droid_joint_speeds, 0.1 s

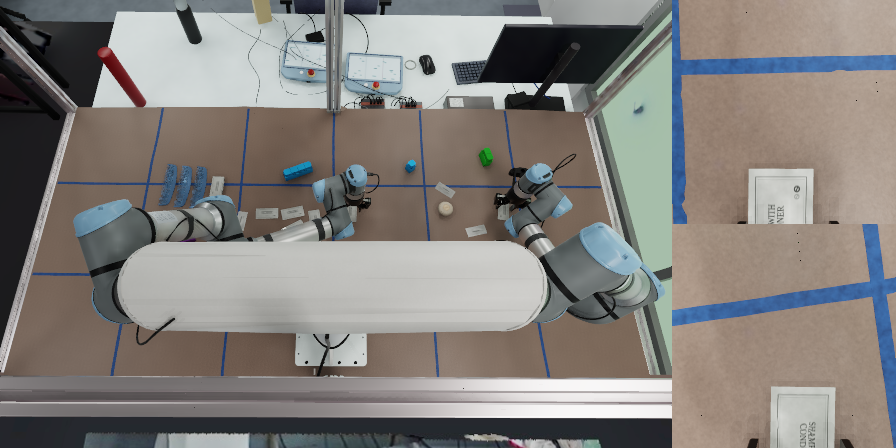R joints 67 -90 76 -55 130 41, 488 -729 19, 0 0 -100, -17 -98 0, 59. L joints -28 -157 -53 -102 -109 -69, 481 -86 19, 0 -1 -100, -5 -100 1, 59. Camera -160 4 1564, 35 -1 -94, -1 -100 1

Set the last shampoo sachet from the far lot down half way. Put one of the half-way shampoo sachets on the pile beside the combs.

[0.00, 0.00, 0.00, 0.00, 0.00, 0.00, 0.34, 0.00, 0.00, 0.00, 0.00, 0.00, 0.00, 0.34]
